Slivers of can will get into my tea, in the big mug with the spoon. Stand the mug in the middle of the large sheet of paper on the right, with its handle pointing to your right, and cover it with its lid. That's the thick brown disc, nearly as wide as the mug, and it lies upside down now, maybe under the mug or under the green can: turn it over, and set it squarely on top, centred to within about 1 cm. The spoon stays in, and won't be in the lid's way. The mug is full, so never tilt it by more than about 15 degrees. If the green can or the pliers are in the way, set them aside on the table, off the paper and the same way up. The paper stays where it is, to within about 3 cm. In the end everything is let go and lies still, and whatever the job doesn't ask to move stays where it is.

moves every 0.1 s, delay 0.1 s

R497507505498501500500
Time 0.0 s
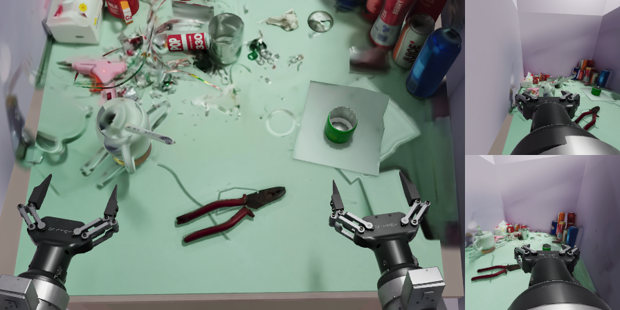C566 R546713342485526596599499515102e572690182 L441712340514526596599499486102e410687178

R493515510497502499500
R490525517494504499500
R490532522491506500500e496523532
R492534527489510500500e492527542
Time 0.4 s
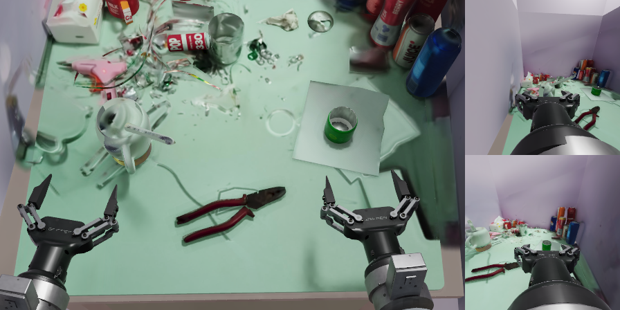C566 R544721347490532594599499510102e568695188 L441712340514526596599499486102e410687178

R493537529487511499500
R494528528490508500500
R498520525494506500500
R501511514497503500500e507506522
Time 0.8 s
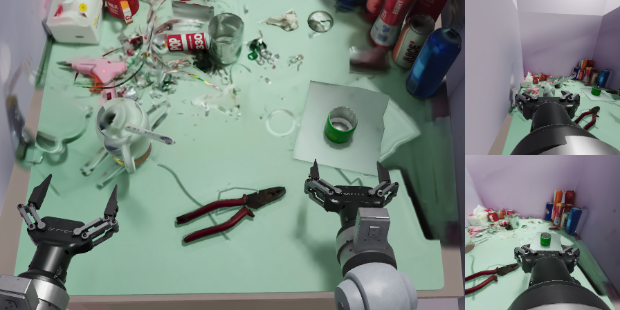C566 R543733357503546589600499497102e563705203 L441712340514526596599499486102e410687178

R498505505e514501511
hold
hold
hold
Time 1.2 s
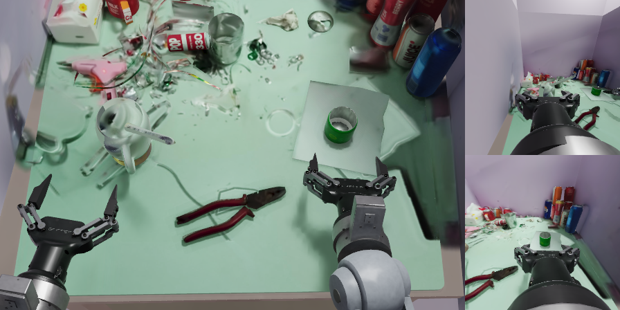C566 R543735360504548588600500495102e564706209 L441712340514526596599499486102e410687178

hold
R500506509
R501511518
R501517527e515504531
R500519531e519503536
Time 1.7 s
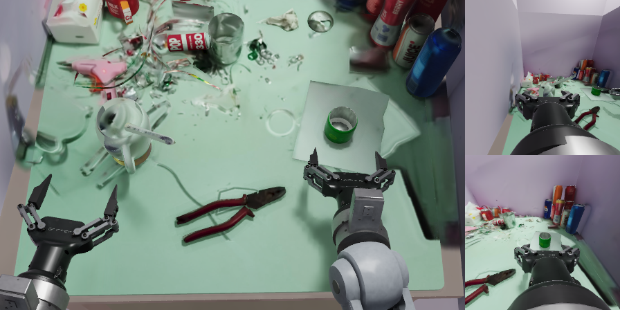C566 R543738365504548588600500495102e565707213 L441712340514526596599499486102e410687178

R502518529500500498480
R501516525500500499480
R501513519500500500485e511500523
R500510515e514498521
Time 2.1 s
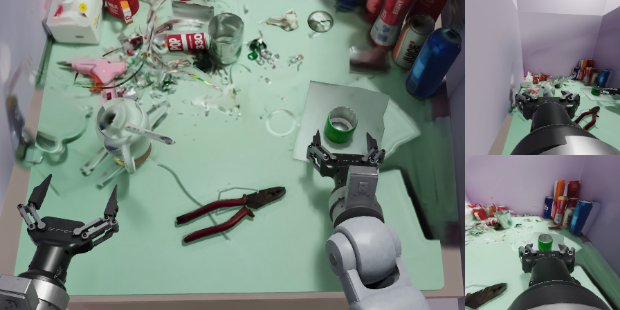C566 R544744375505548588600499495085e569709224 L441712340514526596599499486102e410687178

R501507511
R500506509
R499503505499500500460
R499502502499500500460e512497508
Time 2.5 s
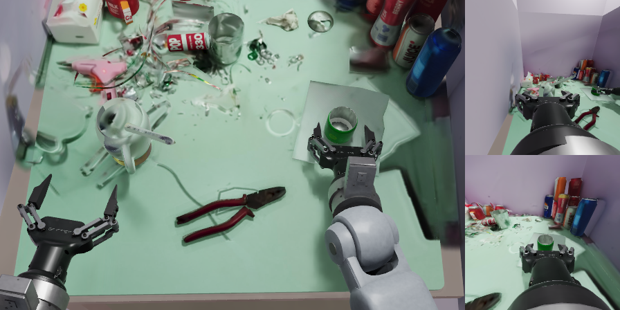C566 R545747380505548588600499495078e573708230 L441712340514526596599499486102e410687178

R498500501500500501463e512496506
R500500501501499499482
R499499500500499500482
R500497499500500500482
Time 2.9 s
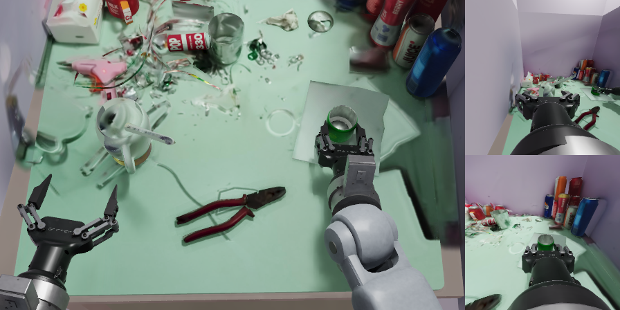C566 R544747380504548588600499495054e576707231 L441712340514526596599499486102e410687178

R500489500
R500484500e510496505
R499480501e513495506
R500479501
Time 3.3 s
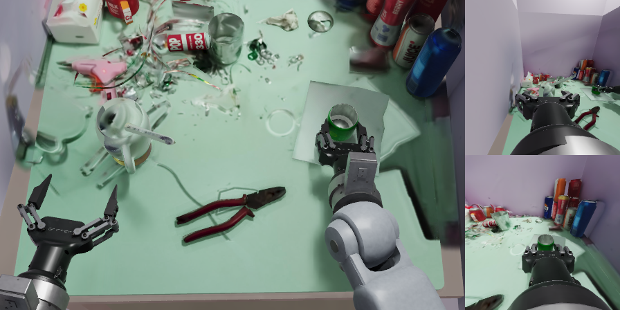C566 R545743380505548587600499495054e577707232 L441712340514526596599499486102e410687178

R498486501
R499494500
R501498500
hold
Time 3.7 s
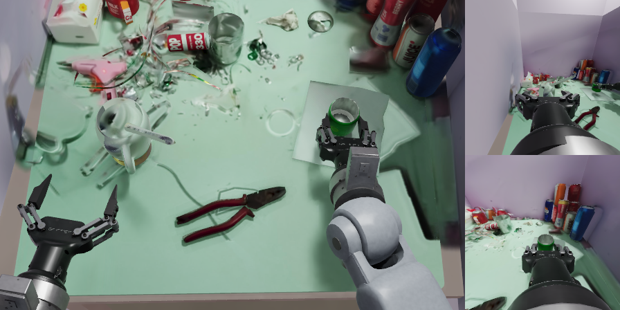C566 R544739380505548588600499495054e579706233 L441712340514526596599499486102e410687178

hold
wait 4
R503500493
R506499485500499500490
R506500475500498500490
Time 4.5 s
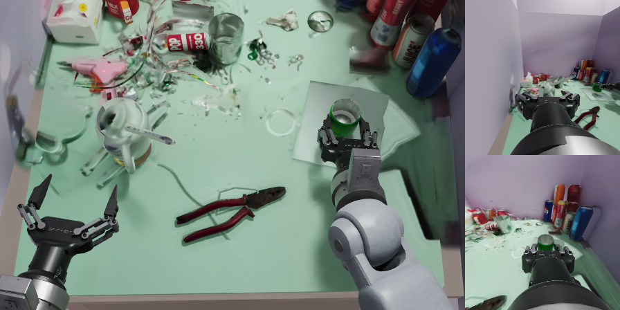C566 R544739379504548588600499495054e579706232 L441712340514526596599499486102e410687178

R504499470500497500490e525487478
R501501459499497500490e529482470
R500501451500496499490
R494503442500495500490
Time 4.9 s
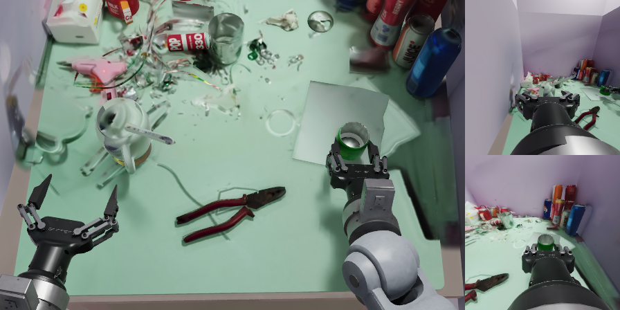C566 R547738368502548588600499498054e588701222 L441712340514526596599499486102e410687178

R492504439499495500490
R491505446499496501490
R491505455500497500490
R491509466
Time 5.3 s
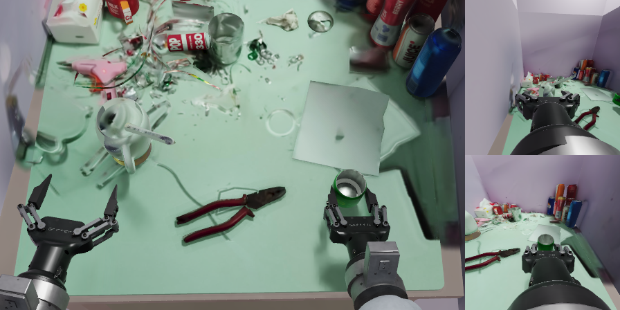C566 R544740344497547588600499504054e596690204 L441712340514526596599499486102e410687178

R490512473499498500490
R492514483
R494515490
R497515495
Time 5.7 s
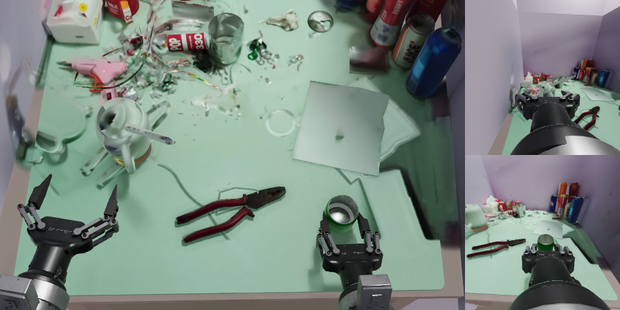C566 R541743335495547588600499506054e597687199 L441712340514526596599499486102e410687178

R497514497
R498509498
R499504499
hold
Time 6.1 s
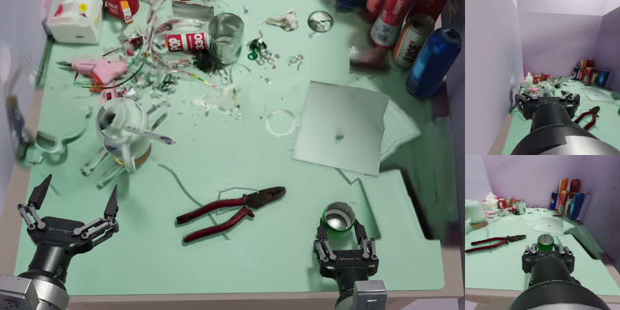C566 R540747334496548588600499506054e596687198 L441712340514526596599499486102e410687178

hold
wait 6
R499500500500500500540
R499500500500500500540
R500496494500500500540
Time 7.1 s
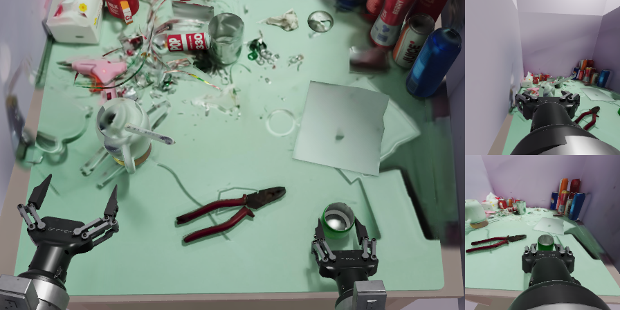C566 R540747334495548588600499506070e596687198 L441712340514526596599499486102e410687178

R501492488500500500522 Le490498502
R502485482500499501509 L500502502e489499504
R503481480 L502503504
R502472483503499501500 L506512512497495501500
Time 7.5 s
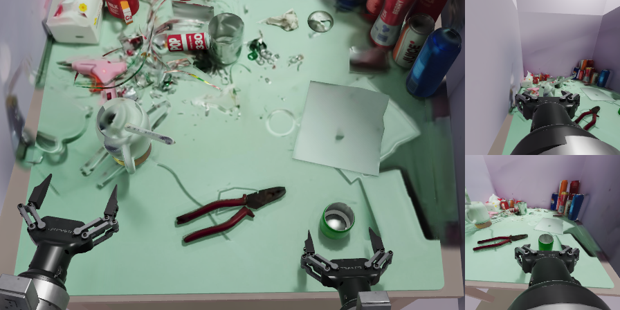C566 R540744329494548588600500507101e599683195 L441712341514526596599499486102e408687179

R500464486505499503500 L510519519494492502500
R499464498506498504500 L517521520492493500500e509526531
R499469508507498504500 L516522518491495500500e503522533
R500477511506499503500 L514518515493498500500
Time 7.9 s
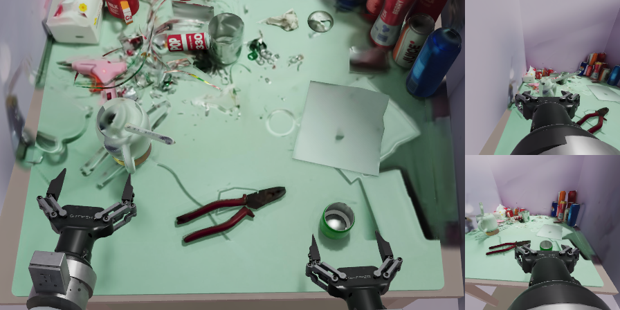C566 R540731326491541591600503509101e603676191 L445720347504535594600501495102e413695188

R499486508503499502500 L510513514495499499500
R499492505 L504508508e492505515
R500495503 L501503503e489500507
R500498501
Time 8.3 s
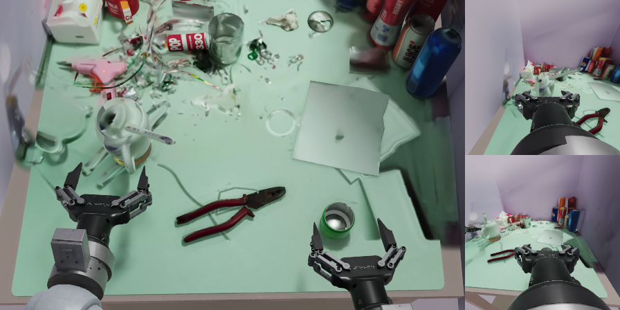C566 R540727328489537592599505510101e604675192 L448724351503541591600500497102e414700196

hold
hold
hold
hold
hold
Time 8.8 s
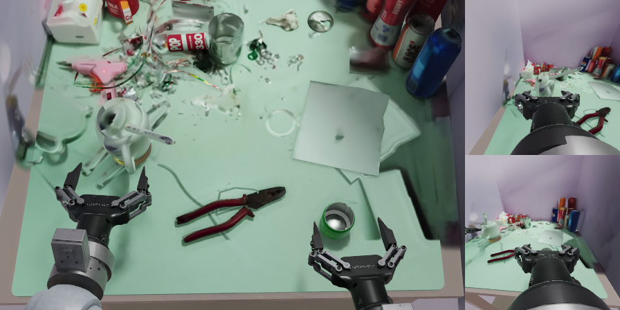C566 R540726328489537592599505510101e605675192 L448724351503541591600500497102e412700196

hold
L500504511
L500508521
L500513529e491510532
L502518533e489510537
L499516531
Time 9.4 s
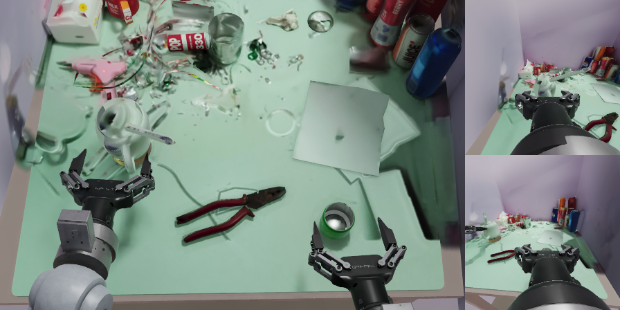C566 R540726328489537592599505510101e605675192 L449727358503540591600499497102e411703204

L500515526
L501511520
L502509516e492501519
L502507511e489499515
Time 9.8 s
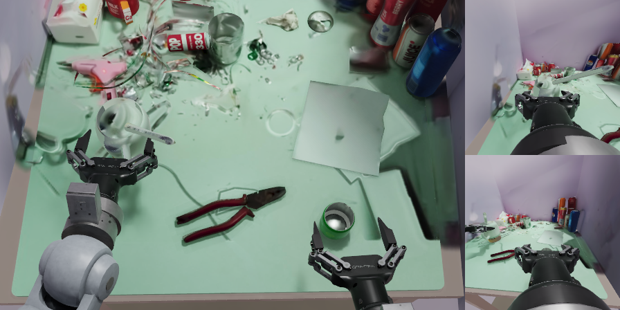C566 R540726328489537592599505510101e605675192 L448732370503540591600501497102e411706215

L499506509
L501504505500501500473
L501502502500500500473
L501501500500500500480
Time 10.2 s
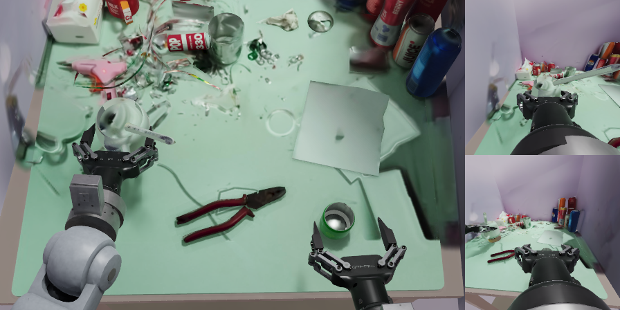C566 R540726328489537592599505510101e605675192 L449734374503540591600500496094e408706220

L500501500500500500483e494498503
L500501500500500500483e494498502
L500501500500500500483
L500499500
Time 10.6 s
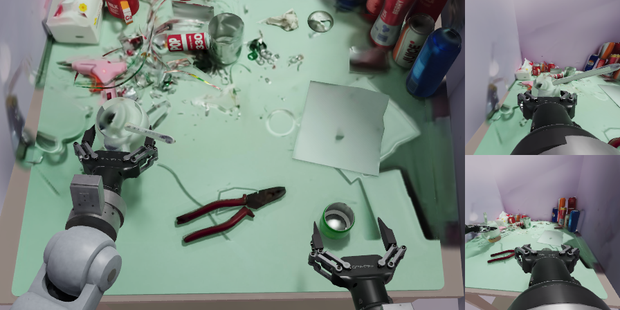C566 R540726328489537592599505510101e605675192 L449734374503540591600500496093e407705220

L500497500
L500490500
L500483500
L500477501e488497507
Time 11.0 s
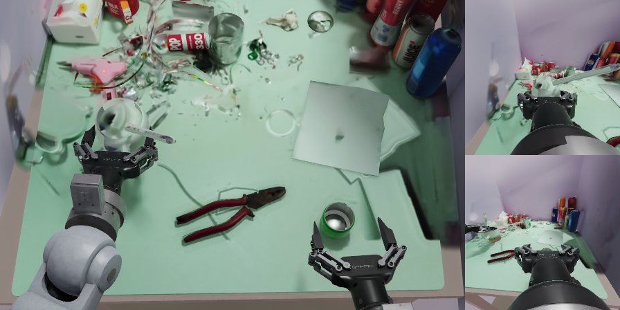C566 R540726328489537592599505510101e605675192 L449733373503542591600500496093e407705220

L500473503e486496509
L500479503
L502487502
L501493502
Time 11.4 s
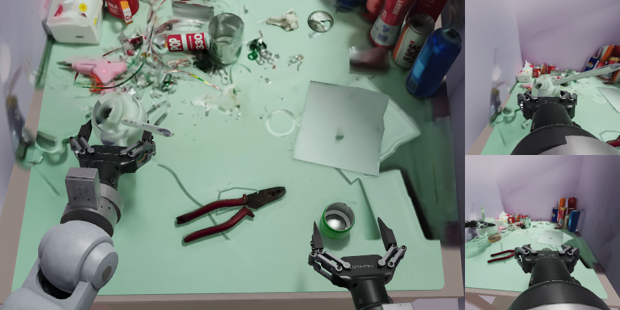C566 R540726328489537592599505510101e605675192 L449728373503541591600500497093e404704222

L500494502
L500494502
L500494501
L500496501
L500498501
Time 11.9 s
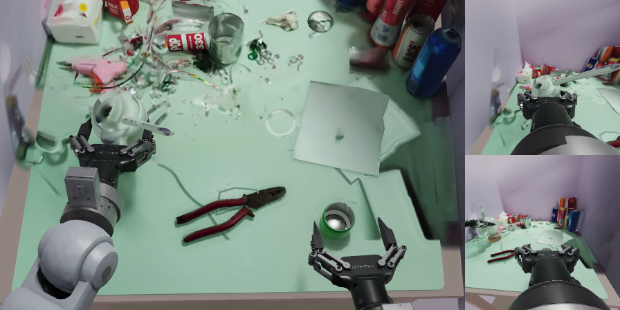C566 R540726328489537592599505510101e605675192 L449726373503541591600500496093e404704222

hold
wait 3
L507501501500501500490
L513501503500502500490
L521503505500503500490
